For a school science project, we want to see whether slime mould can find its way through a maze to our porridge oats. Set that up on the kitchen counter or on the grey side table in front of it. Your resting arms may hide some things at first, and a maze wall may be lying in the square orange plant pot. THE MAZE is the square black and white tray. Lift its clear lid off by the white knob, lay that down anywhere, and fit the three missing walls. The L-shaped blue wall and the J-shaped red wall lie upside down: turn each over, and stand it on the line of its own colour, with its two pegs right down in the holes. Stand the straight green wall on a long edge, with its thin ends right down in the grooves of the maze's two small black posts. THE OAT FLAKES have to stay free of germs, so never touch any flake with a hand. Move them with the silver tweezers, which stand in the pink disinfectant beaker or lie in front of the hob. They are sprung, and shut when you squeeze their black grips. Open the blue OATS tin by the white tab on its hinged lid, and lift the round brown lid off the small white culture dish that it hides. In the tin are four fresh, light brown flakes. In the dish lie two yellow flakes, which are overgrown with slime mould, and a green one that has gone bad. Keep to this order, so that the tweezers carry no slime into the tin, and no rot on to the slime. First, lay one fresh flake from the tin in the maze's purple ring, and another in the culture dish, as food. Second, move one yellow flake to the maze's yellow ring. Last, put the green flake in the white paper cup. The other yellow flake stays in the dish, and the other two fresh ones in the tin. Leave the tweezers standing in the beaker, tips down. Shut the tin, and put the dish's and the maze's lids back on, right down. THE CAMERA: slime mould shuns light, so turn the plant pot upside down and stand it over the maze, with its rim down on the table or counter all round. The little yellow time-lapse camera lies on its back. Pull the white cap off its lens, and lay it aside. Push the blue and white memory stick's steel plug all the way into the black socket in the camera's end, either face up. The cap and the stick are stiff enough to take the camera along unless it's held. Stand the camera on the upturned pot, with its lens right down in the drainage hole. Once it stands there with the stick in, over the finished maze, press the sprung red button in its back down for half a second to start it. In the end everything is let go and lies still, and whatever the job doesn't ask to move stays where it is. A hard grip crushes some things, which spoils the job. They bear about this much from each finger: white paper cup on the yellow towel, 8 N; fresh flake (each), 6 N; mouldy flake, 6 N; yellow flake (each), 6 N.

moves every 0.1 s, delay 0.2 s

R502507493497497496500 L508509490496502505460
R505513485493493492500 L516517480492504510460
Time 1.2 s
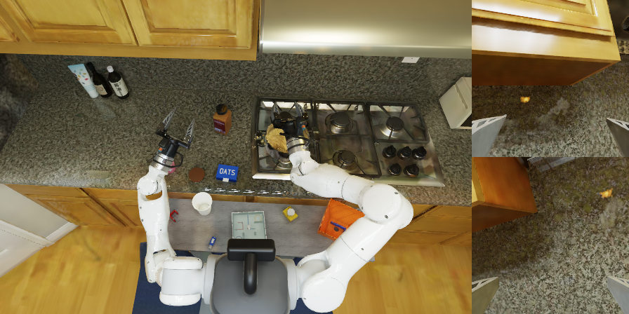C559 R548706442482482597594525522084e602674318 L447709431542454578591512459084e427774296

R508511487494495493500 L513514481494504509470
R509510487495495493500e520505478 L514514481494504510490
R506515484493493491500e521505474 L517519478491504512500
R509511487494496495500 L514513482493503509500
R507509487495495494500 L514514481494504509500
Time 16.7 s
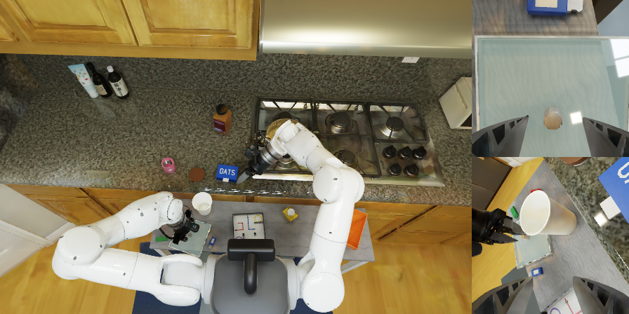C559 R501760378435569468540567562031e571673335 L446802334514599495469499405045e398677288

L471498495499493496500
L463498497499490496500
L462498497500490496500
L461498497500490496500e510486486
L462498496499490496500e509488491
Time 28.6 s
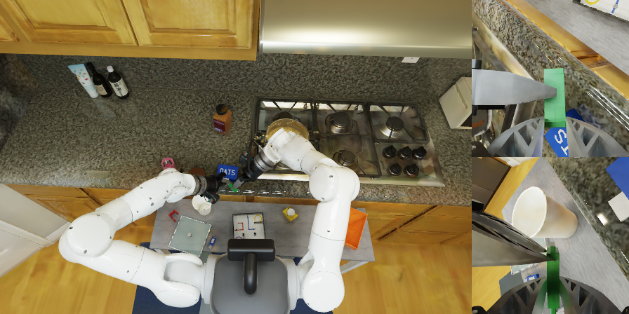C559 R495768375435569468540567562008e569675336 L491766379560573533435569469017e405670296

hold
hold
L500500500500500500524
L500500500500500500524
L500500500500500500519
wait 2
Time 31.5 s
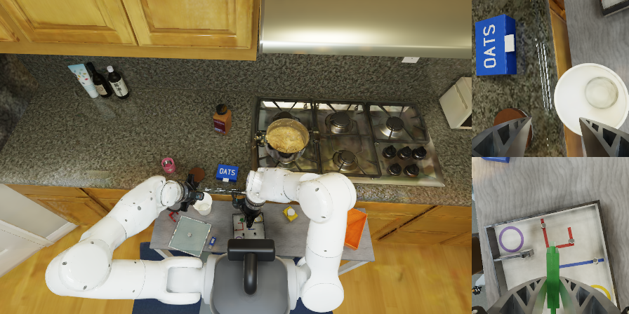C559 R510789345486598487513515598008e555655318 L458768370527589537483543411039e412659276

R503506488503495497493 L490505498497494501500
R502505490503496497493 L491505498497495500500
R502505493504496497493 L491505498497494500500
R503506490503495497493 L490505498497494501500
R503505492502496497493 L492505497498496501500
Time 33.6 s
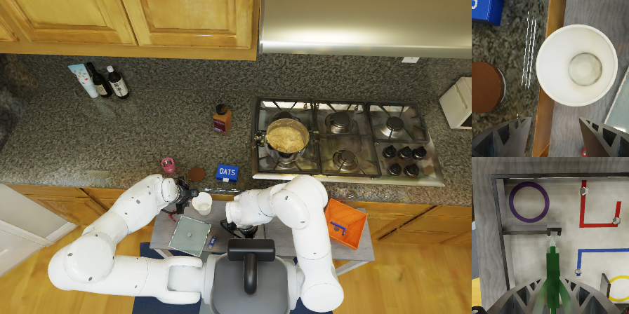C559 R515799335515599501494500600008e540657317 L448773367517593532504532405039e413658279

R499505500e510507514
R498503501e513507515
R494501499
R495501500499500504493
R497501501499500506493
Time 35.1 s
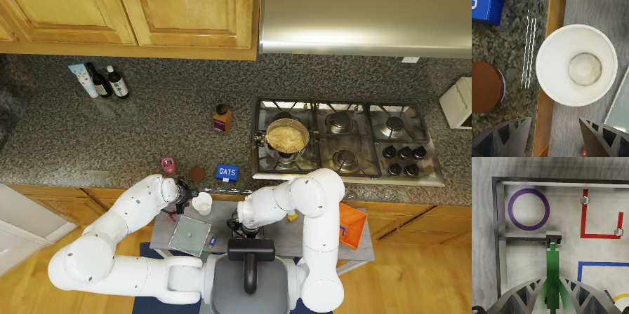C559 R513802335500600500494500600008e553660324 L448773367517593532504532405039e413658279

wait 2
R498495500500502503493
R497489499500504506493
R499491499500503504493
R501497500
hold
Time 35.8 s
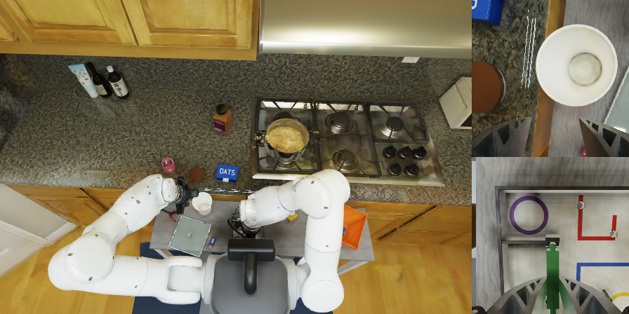C559 R512800335496600500497499600008e555659323 L448773367517593532504532405039e413658279

hold
R501501500
R501503500
R501504500
R501505499
R500503499
R498502499
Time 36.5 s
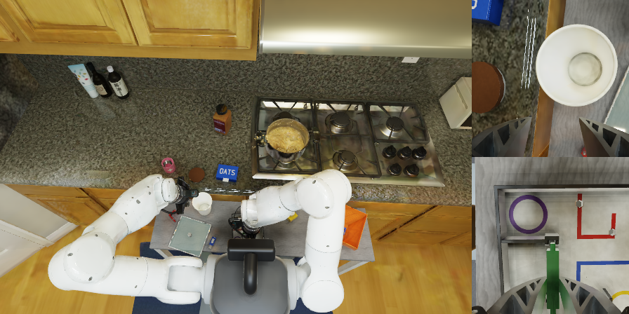C559 R512801335495600501497499600008e556659323 L448773367517593532504532405039e413658279

R498502500499500503493
R499502500499500505493
R501502500499501506493
R502502499500500506493
R502502499500500507493
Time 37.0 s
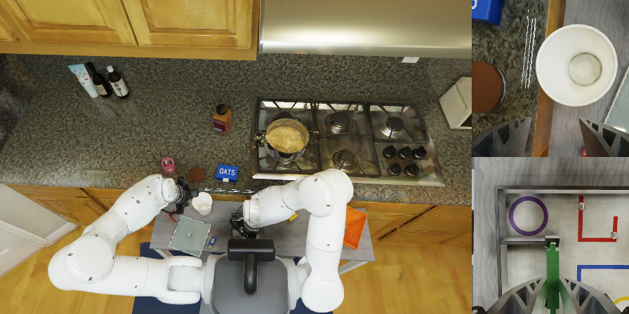C559 R512802335490600500497500600008e558660324 L448773367517593532504532405039e413658279

R502502499499501507493
R502505499499501503493
R502507499
R501507499
R500507500
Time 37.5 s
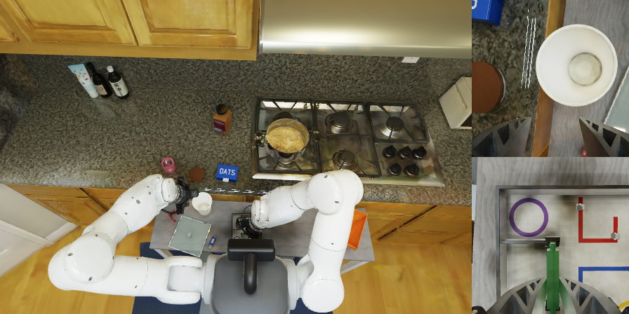C559 R512803335481598500498500600008e564661326 L448773367517593532504532405039e413658279

R500505500
R500503500
R500502500
R501503500
R501503500
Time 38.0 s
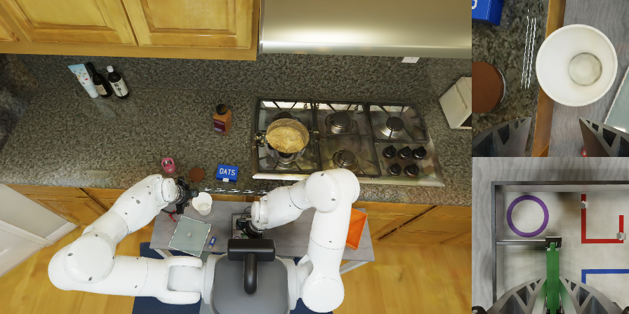C559 R512805335482598499498500600008e563663327 L448773367517593532504532405039e413658279

R501503500
hold
hold
R500500500
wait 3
R500500500500500500514
R500500500500500500513
R500500500500500500510
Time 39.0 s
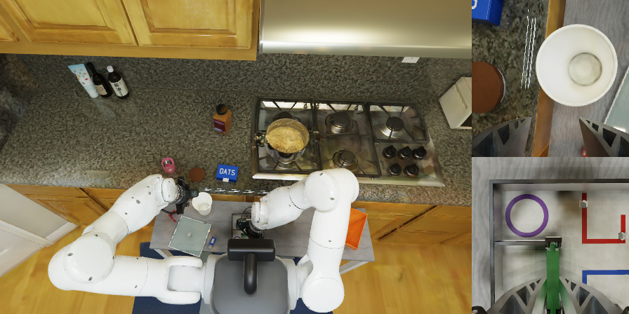C559 R512806335482598499497500600009e563663328 L448773367517593532504532405039e413658279

hold
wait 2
R500491500 L490506497496492500500
R500482500 L480512494493485500500
R499477501 L475515494491483501500
R499476500 L475516494491483501500
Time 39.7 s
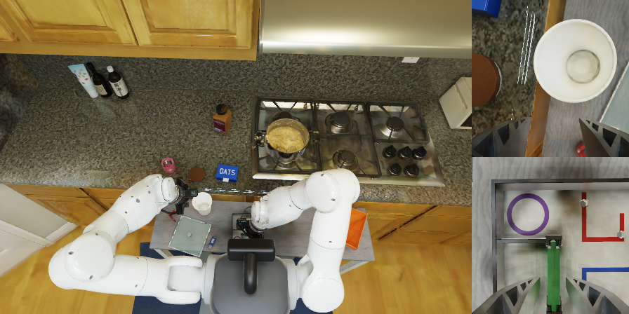C559 R513804335482598499498500600020e564662326 L446775366515594530511528405039e414658281

R501476508502499508500 L477516495491483501500
R503476516503499515500 L478516496492482501500
R507477520502500518500 L478517497492483501500
R507476519502500518500 L479517496492483501500
R507478518502501517500 L481516497492484501500
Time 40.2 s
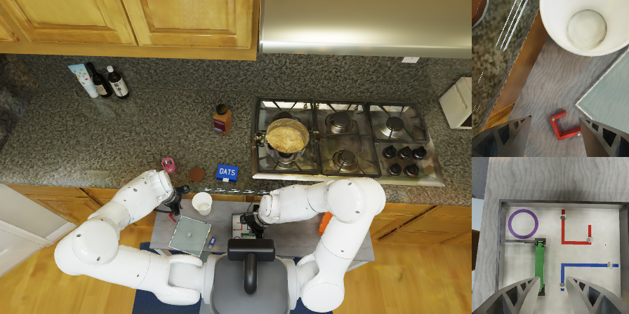C559 R513791340465594502494496600020e578657317 L433784363505599516544512411039e414659290

R506482516502501514500 L485514498493487501500
R505486514501501511500 L488512499495489500500
R503491509501501507500 L494507500498494500500
R503493507501500505500 L495505500498495500500
R502492506501499506500 L495505499497495500500
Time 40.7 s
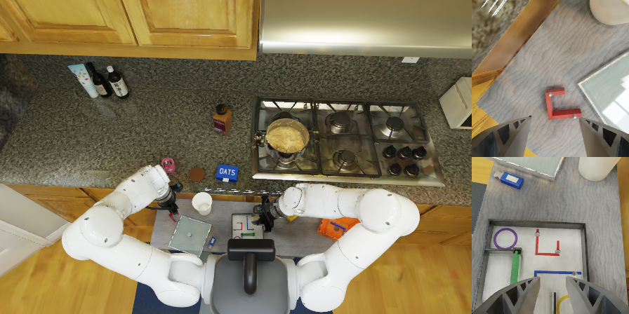C559 R515783347446584504496492600020e594660310 L426791361501600506562504422039e414662298

R502492508501500506500 L494505500498495500500
R502493507501501505500 L495505500498495500500
R502493506501500505500 L495505500498495500500
R502493506501500505500 L495504500498496500500
R502494507501500504500 L496504500498496500500
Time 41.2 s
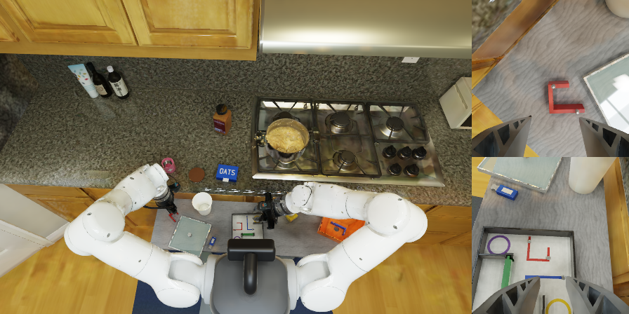C559 R516780349439579505495491599020e599662308 L423793360500600502568501427039e413663300

R501495504 L497503501499497500500
R500497502
hold
hold
hold
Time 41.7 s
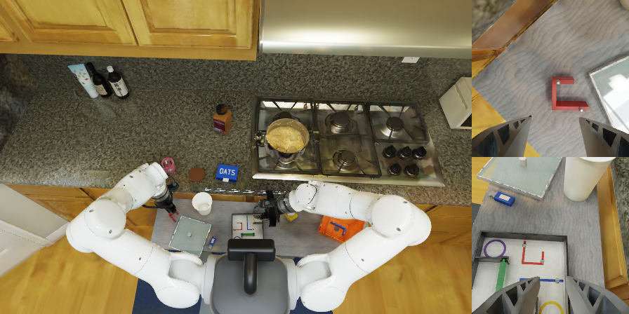C559 R517778351436576505496489599020e602664306 L421794360500600500571500430039e413664303

R502489509501500509500 L502512501500500500486
R504480517502499516500 L504525502500501500486
R506488515502501511500 L504519500499501499492
R506490512501501509500 L503512500
R504486511501499511500 L501510502
R506487515502500511500 L501512500
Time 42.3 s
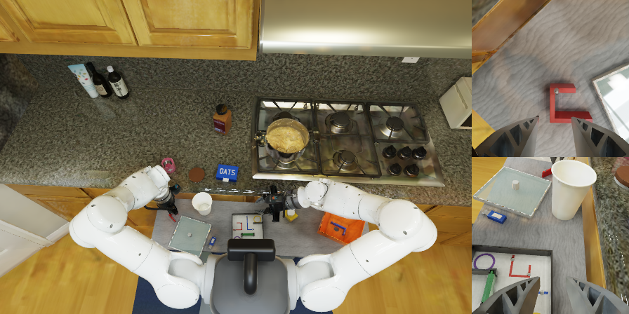C559 R518772355424565506496486599020e608669305 L422801360500600499571500430026e412668306

R504493509501500506500 L501507500
R503495506501500505500 L501505500
R501493506501500506500 L501506501
R502494506501500505500 L501506500
R502494505500500505500 L501505501
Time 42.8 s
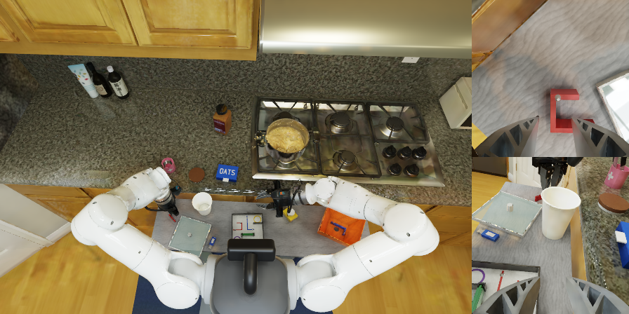C559 R519767360416554507497483599020e612674304 L422805360500600499571500430026e411670308

R502494505500500505500 L501504501
R502495506501500504500 L501504501
R501494506501499504500 L501505501
R500495504501499503500 L501504501
R500498502
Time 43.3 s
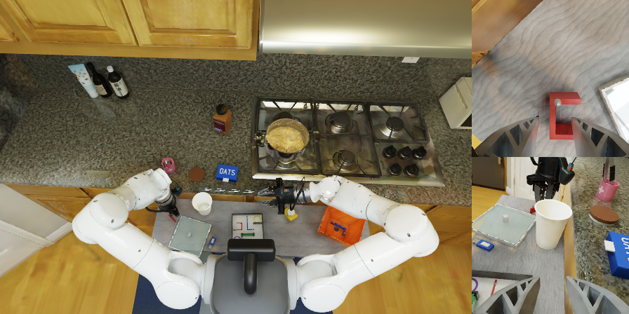C559 R520764362412547507498482598020e615678304 L422807360500600499571500430026e411671309

hold
hold
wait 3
R500500500500500500538 L500500500501500500474
R500500500500500500538 L500500500501500500474
R500500500500500500524 L500499498500500500488
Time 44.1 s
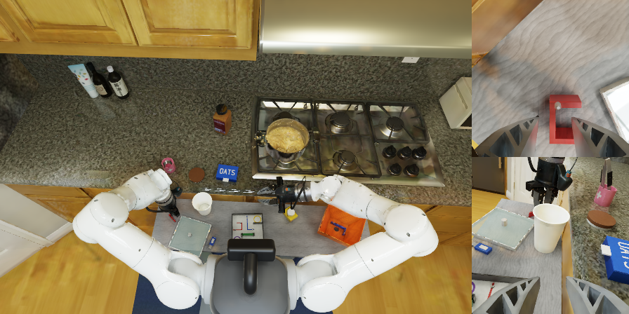C559 R520763363411545507498482598033e615679305 L422808361500600500571500429013e410672310

R500500500500500500506 L500499499
hold
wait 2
R502491508501500508500 L499493500
R505481516502499515500 L499485500
R509478522502500518500 L500481501
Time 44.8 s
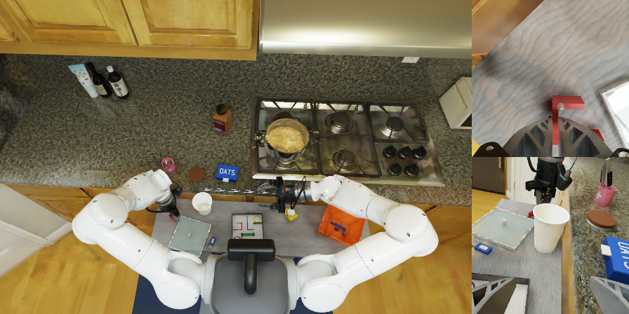C559 R520762363409541506498481598057e616681306 L423807360500600500571500430004e410671308

R508477523503500518500 L499481501
R507482519503500515500 L509478502499499495497
R506485517502499512500e506526507 L519474505497497490497
R506486515502499511500e506527506 L522471509497497489497
R504490511502500507500 L513481508499498494497
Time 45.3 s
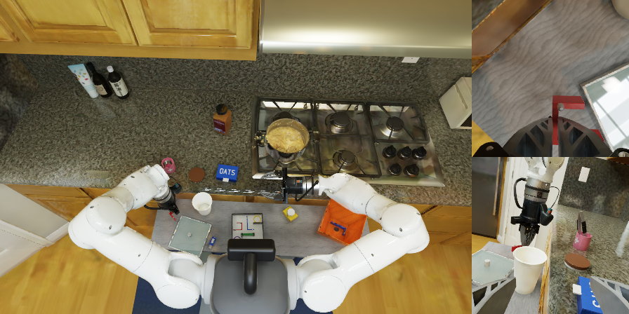C559 R523752371401515506502477597057e618691310 L426798360506600498572494431004e412667305

R503491509501500507500 L513482507499498494497
R504486511501499510500 L520477505498497490497
R505486514502499511500e500524508 L523471510498497488497
R503493510502500506500e503521502 L513482507499498493497
R502497505 L514484507499498493497
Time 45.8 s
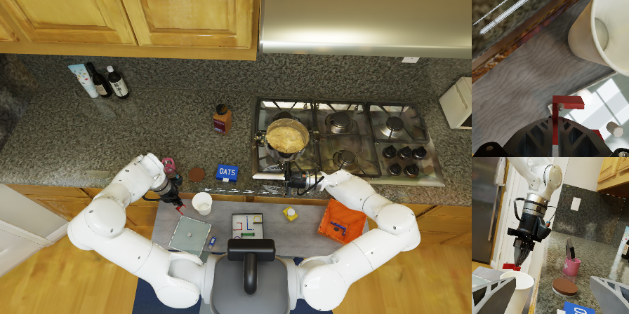C559 R525745377400498504505475597057e619699313 L436787362523597493572478435004e412666304

R500499502 L523479505497497490497
L526475509497497488497e504499505
Re504509496 L514485506499498493497
Re504510495 L514487506499498494497
R501498501 L524481506497498490497
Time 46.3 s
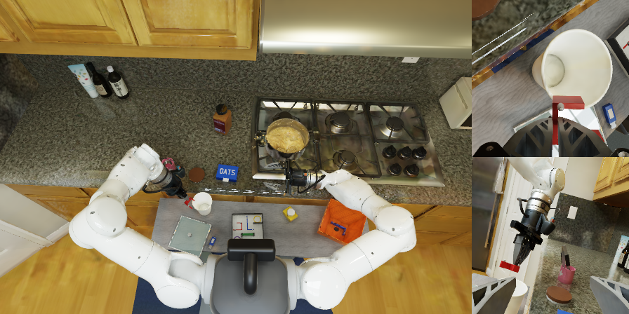C559 R526744378400494505506474596057e620704313 L446776365539592491570464439004e413666305

L529477508497497488497
L528479508497497488497
L529480507497497488497
Re504510495 L529481508497497488497
Re504511495 L531481508497497488497e504503510
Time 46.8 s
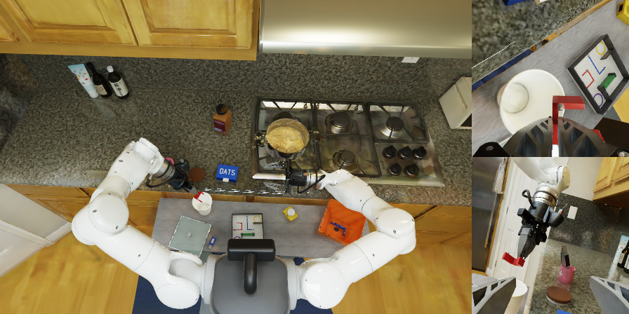C559 R526744379400494505506474596057e621706312 L461765368558581488564446445004e414667308

R501498501 L531482508496497488497e504503511
L530483507496497488497
L531484507497497488497
L532484507497497487497
L529486507497497488497
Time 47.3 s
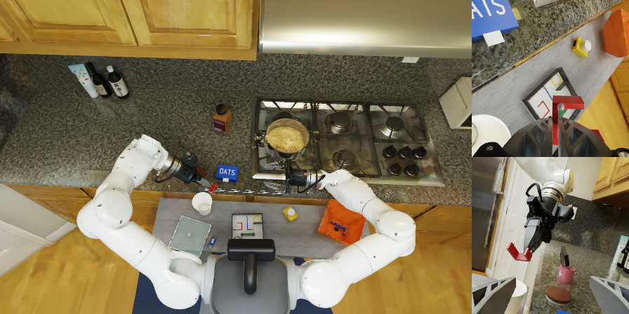C559 R526744379400494505507474596057e622708310 L475757371573567487555431452004e414669312

Re502508496 L529487507496497488497
Re503509496 L532487507496497487497
L527491506496497489497
L527493506496497488497
L532493507496496485497
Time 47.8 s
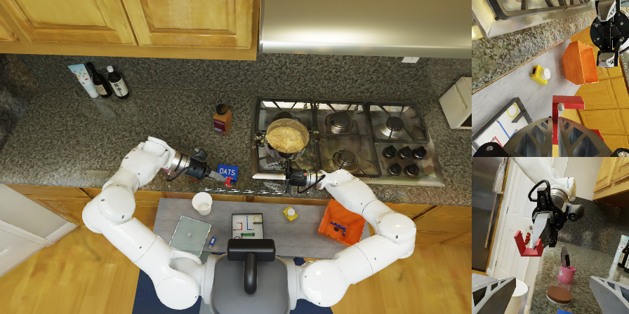C559 R526744379400494505506474596057e622710310 L491749374587548488540417460004e414674316

L524497504497497489497
L522500502497498490497
L524498505497497488497
L523501503496498489497
Re502507497 L513501501498499494497
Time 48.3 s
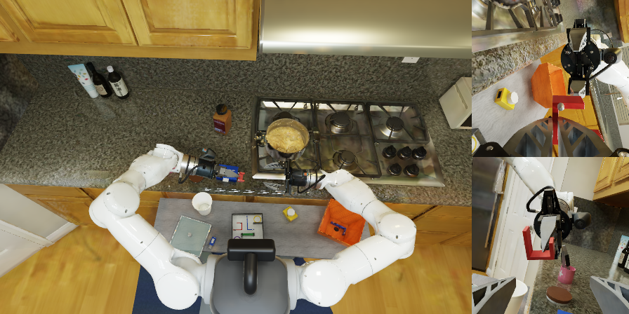C559 R526744379400494505506474596057e622711309 L504745378596527492523408467004e414680322

Re502507497 L511500502499499495497e497513505
L512499503499499494497e496515505
L512500502498499494497
L509500503499499495497
L508500503499499496497
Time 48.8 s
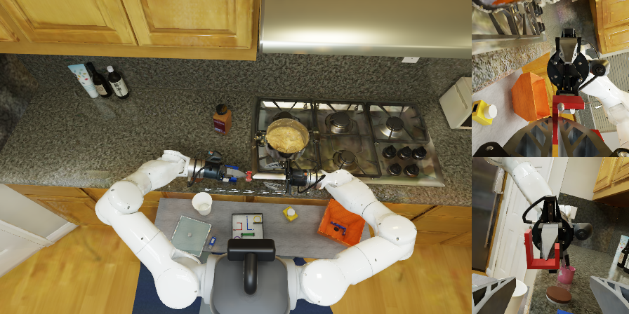C559 R526744379400494505506474596057e623712309 L512745378599515493512405471004e414686326

L508500502499499496497
L508499501499499496497
L508500501499499496497
L506500500
L503500500
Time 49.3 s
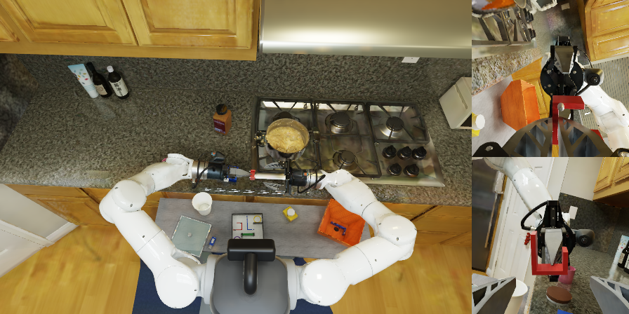C559 R526744379400494505506474596057e623712309 L516745380600507495506404473004e414689328

Re501505498 L501499500
Re501505498
hold
hold
hold
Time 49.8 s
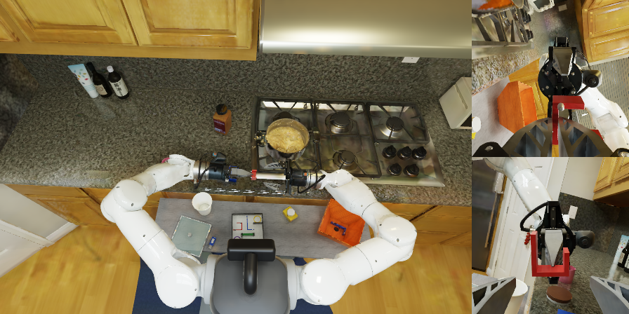C559 R526744379400494505506474596057e623713308 L517745380600506495505404474004e415690329

hold
R491498499499500501500
R485497499
R484497497
R487498498
R489498499
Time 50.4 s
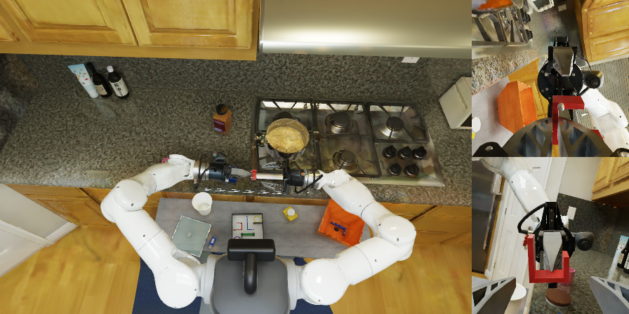C559 R523743379400493506507475597057e623713309 L517745380600506495504404474004e415690329

R490499499
R493499499
R494499499
R493499499
R491499499
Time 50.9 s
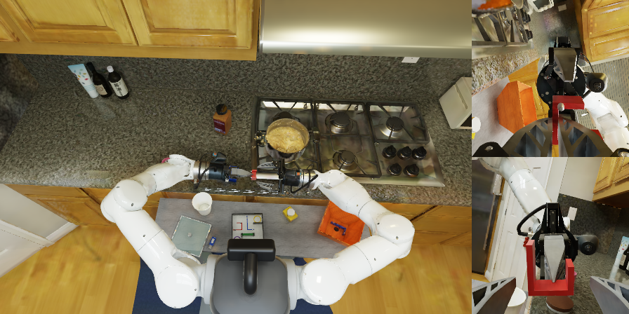C559 R519743379400493506507475597057e622713310 L517745380600506495504404474004e415690329

R491499499
R495499499
R498500499
hold
hold
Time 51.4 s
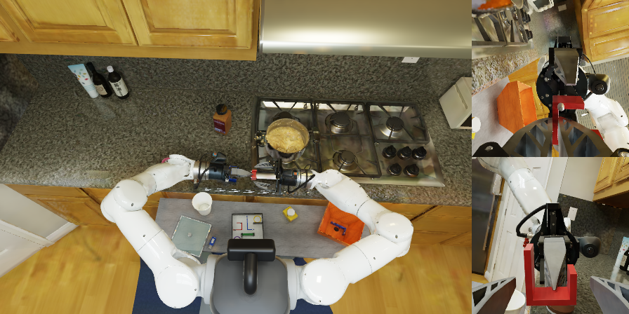C559 R516742379400493505507475597057e621713311 L517745380600506495504404474004e415690329

R499500499500499500460
R499500499500499500460
R499499501500500500460
R500499501500500500465
R500500501500500500465
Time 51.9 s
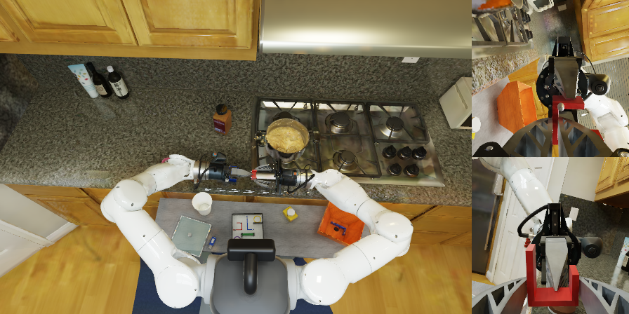C559 R516743378400493505506475597036e621713311 L517745380600506495504404474004e415690329

R500500500500500500465
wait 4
L500500500500500500527
L500500500500500500527
L500500500500500500519
hold
hold
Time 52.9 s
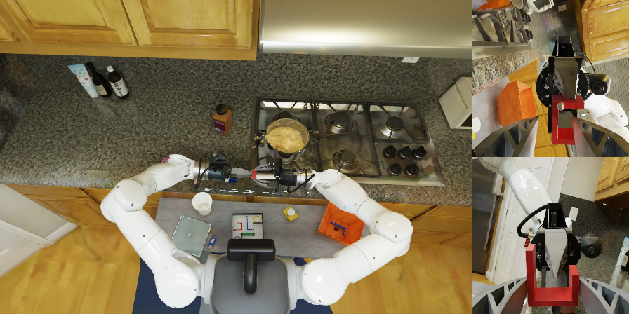C559 R516742379400493505506475597036e621713311 L517745380600506495504404474029e414690329

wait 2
R503500500 L490500500
R507500500 L480499501
R510501501 L474499503
R511501501 L474498504
R503510496499501492490 L482499500496495497500e480510484
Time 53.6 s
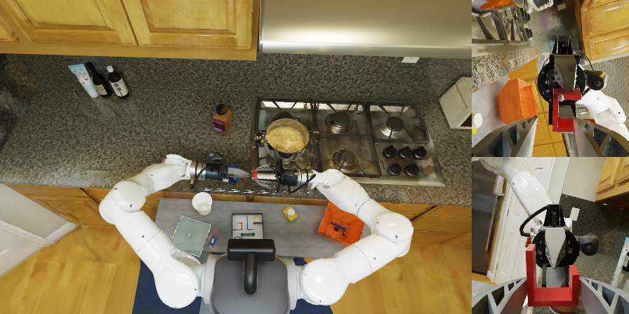C559 R517743378400493504506475597036e622713310 L512745379600506495504404474029e413691327

R496518490498502485490 L491500496492491495500e476512478
R492518485498501482490 L496500490490490493500
R492519485498501482490 L498499489490491493500
R492518486498501483490 L496500490490490493500
R492519485498501483490 L496500490490490493500
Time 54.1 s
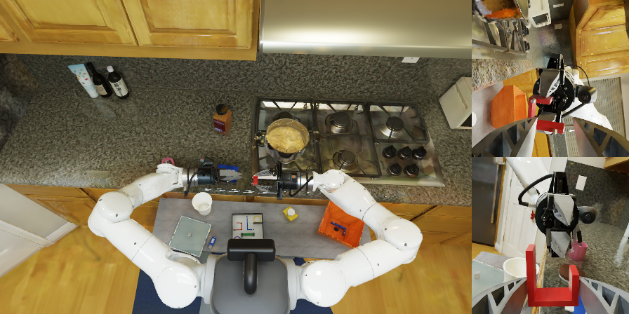C559 R517751375401515506503478597036e624710305 L506745378600499506500401485029e404695319

R491519485498501482490 L498500493494495496500
R491519484498501482490 L500500496
R491519484498501482490
R491520485498501482490
R490520484498500482490
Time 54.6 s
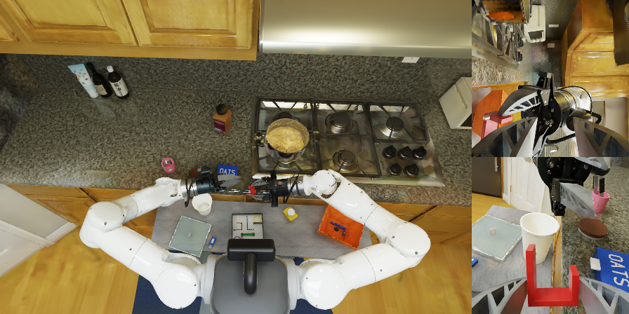C559 R513763367414550508499483599036e625705303 L504745375598493517494400495029e399697313

R491520484498500482490
R491520484499500481490
R490519484498500481490
R489519484498500482490
R491520485499500482490
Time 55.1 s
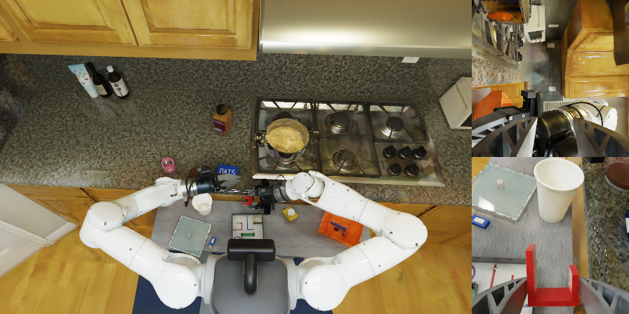C559 R510773361433574507498488599036e621700309 L504745375598493517494400495029e399697313

R491521484498500481490
R490520485498500481490e460475535
R490520485498500482490e453474534
R493521487499500481490
R494520489499500482490
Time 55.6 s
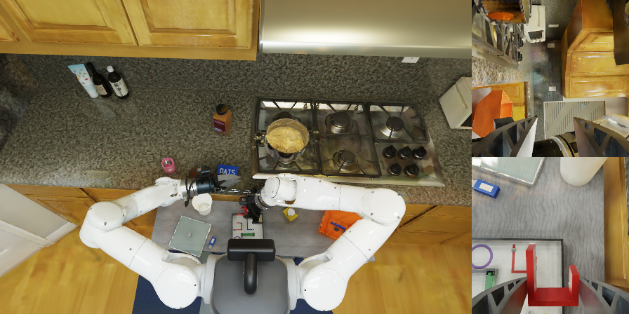C559 R505784353460592504497494600036e606690325 L504745375598493517494400495029e399697313

R492516490498500486490e448480520
R493513493499500489490e452477512
R499508500501500492490
R500507499500500494490
R499507498500501494490e470483500
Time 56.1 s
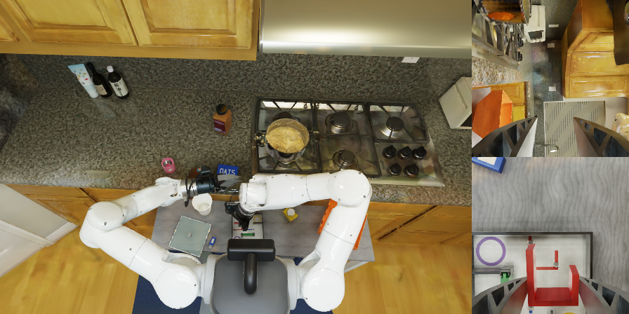C559 R502792347486599501497498600036e581680336 L504745375598493517494400495029e399697313

R498507497499500494490e465479497
R500506500501500493490
R499506500500501494490
R498506498500500494490e469487495
R497505498500500496490e468483491
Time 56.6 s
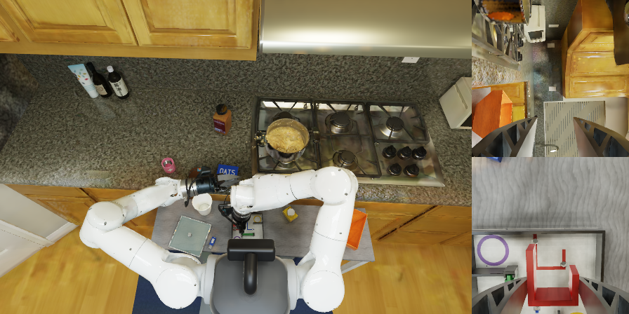C559 R502795346495600500498500600036e570675336 L504745375598493517494400495029e399697313

R501503502
R502501503
hold
hold
hold
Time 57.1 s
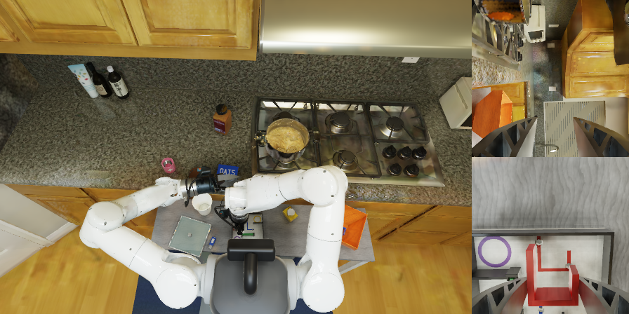C559 R501797345500600500498500600036e561671334 L504745375598493517494400495029e399697313

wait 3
R500503500
R500506500
R501508500e486493495
R501508500e483490493
R504507502
R502507501
R500507500
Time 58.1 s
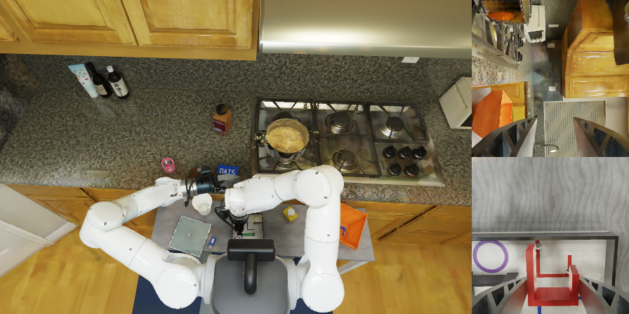C559 R502800345499600500498500600036e556669333 L504745375598493517494400495029e399697313

R499507499e489498498
R499507499e488497497
R500507501
R500505501
R500503500
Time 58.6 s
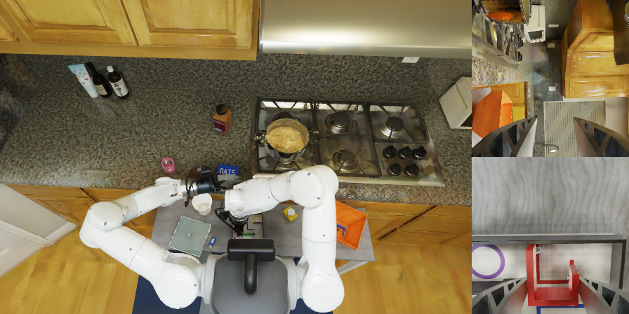C559 R501803345499600500498500600036e553669333 L504745375598493517494400495029e399697313

R500503500
R500503500
R500503500
R500503500e495498498
R500503500e495498498
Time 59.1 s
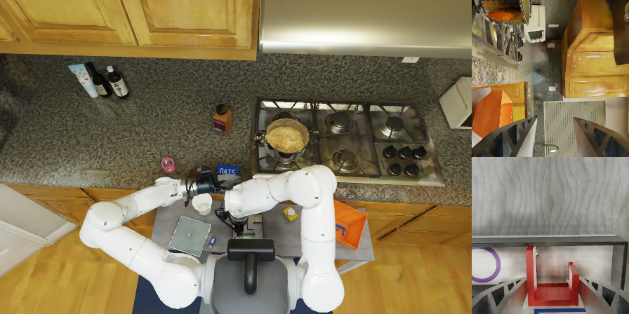C559 R501804345500600500498500600036e552670333 L504745375598493517494400495029e399697313

R501502500
R500502500
R500503500
R500503500
R500503500
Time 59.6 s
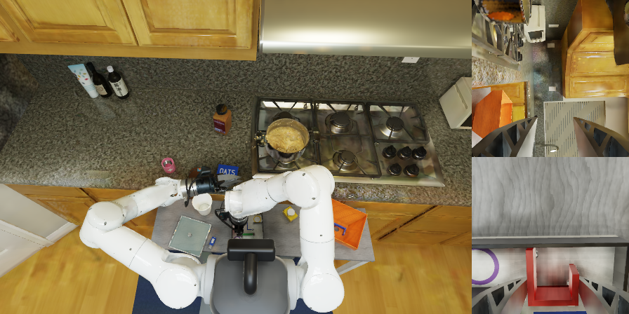C559 R501805345500600500498500600036e551670333 L504745375598493517494400495029e399697313

R500503500
hold
hold
hold
hold
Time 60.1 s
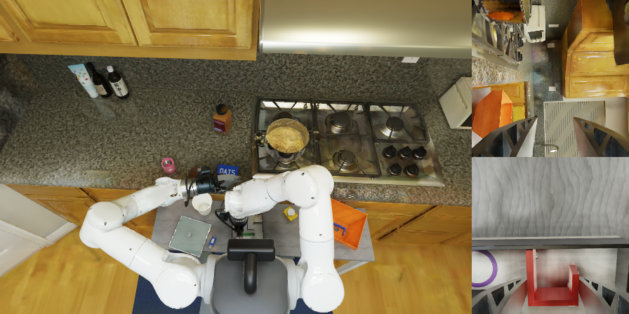C559 R501806345500600500498500600036e550670334 L504745375598493517494400495029e399697313

R500500500500500500514
R500500500500500500513
R500500500500500500512
hold
hold
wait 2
